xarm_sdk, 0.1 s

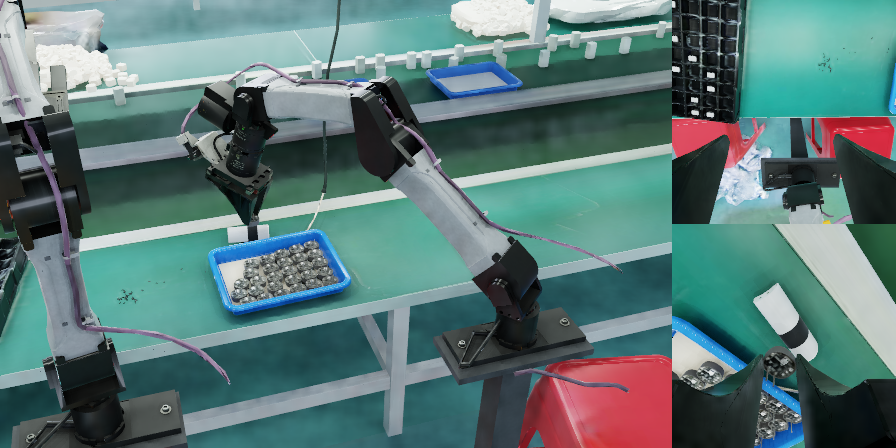R 404 27 61, 21 24 -95, 74 -67 -1, 27. L 271 353 317, 47 1 -88, -1 -100 -2, 87. Camera -758 199 808, 80 -23 -55, -29 -96 -1
right.set_servo_cartesian([403.8, 26.8, 61.4, -179.6, -18.7, 47.7])
right.set_gripper_position(259)
left.set_servo_cartesian([271.3, 352.5, 316.9, -178.6, -28.3, -1.5])
left.set_gripper_position(850)

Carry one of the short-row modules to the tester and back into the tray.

right.set_servo_cartesian([399.2, 32.2, 80.0, -179.8, -20.9, 48.8])
right.set_gripper_position(130)
left.set_servo_cartesian([271.4, 352.5, 317.0, -178.6, -28.3, -1.5])
